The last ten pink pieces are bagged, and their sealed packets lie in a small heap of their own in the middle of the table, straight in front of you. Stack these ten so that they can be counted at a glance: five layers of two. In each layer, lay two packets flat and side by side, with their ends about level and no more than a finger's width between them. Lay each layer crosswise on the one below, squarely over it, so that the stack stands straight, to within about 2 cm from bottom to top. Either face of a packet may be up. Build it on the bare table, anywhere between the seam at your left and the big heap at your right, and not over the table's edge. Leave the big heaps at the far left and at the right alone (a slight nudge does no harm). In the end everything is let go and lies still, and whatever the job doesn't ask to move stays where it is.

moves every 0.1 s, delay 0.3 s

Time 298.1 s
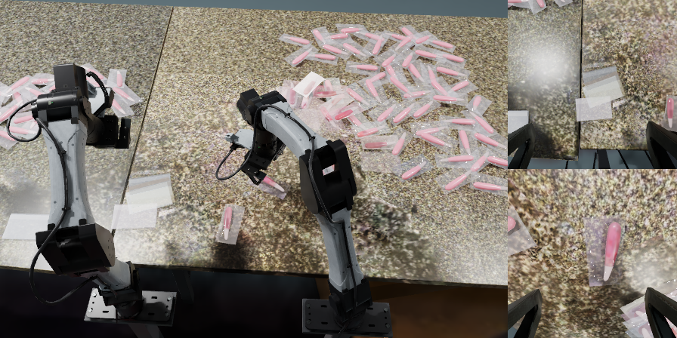C554 R505754429500600500550499587090 L414703416501589545600501497098

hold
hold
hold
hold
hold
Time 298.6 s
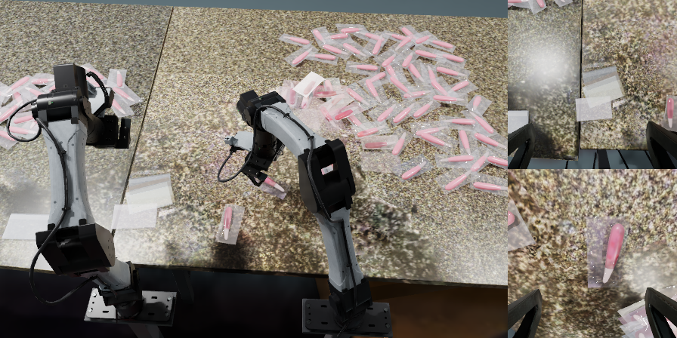C554 R505755429501600499546500589090 L414703416501589545600501497098

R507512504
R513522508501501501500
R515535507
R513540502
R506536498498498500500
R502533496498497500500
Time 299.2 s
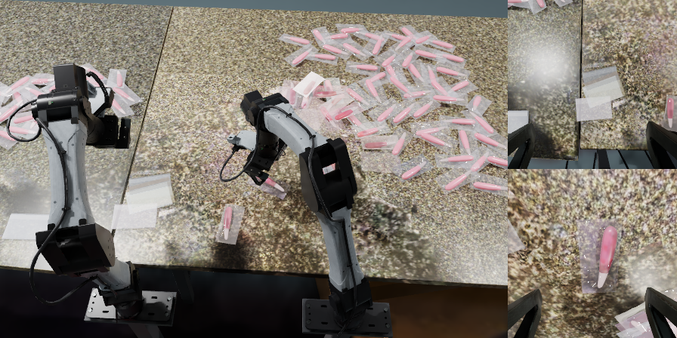C554 R507759432499600501548500588090 L414703416501589545600501497098

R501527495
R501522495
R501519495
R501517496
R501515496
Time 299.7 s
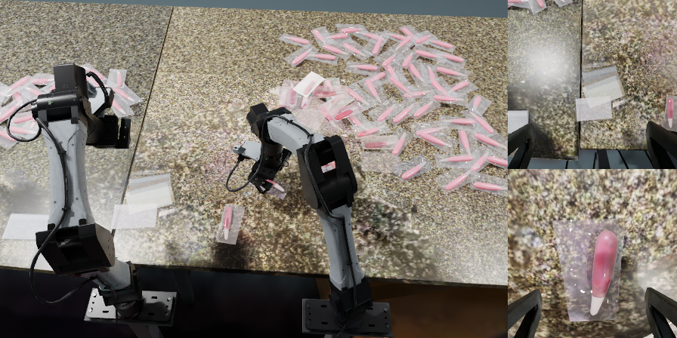C554 R508771433498600501548500588090 L414703416501589545600501497098

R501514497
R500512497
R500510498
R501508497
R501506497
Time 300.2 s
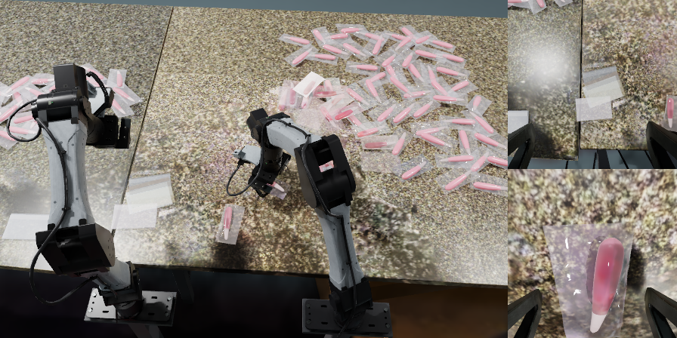C554 R508776433498600501548500588090 L414703416501589545600501497098

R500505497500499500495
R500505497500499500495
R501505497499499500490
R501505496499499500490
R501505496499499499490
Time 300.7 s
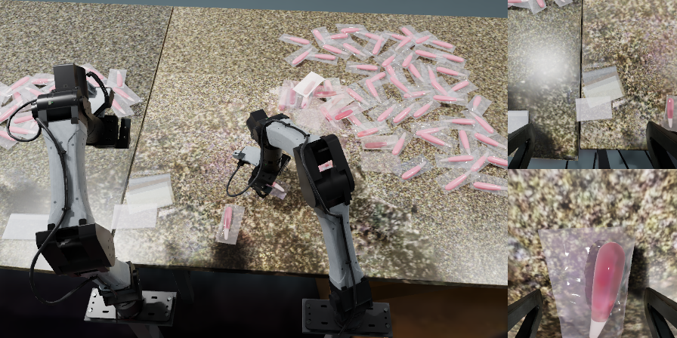C554 R508777433498600501548500588087 L414703416501589545600501497098

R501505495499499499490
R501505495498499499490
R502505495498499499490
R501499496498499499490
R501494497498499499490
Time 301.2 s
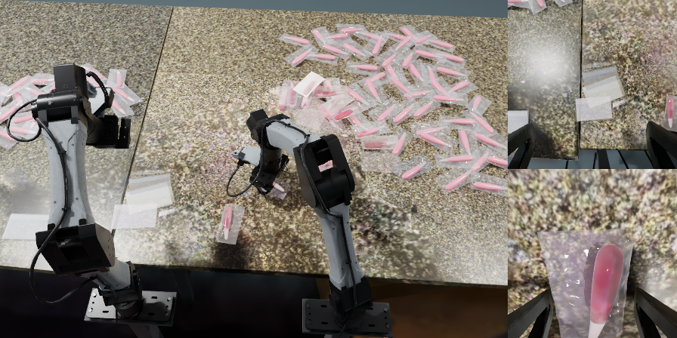C554 R508777434497600501548500588069 L414703416501589545600501497098

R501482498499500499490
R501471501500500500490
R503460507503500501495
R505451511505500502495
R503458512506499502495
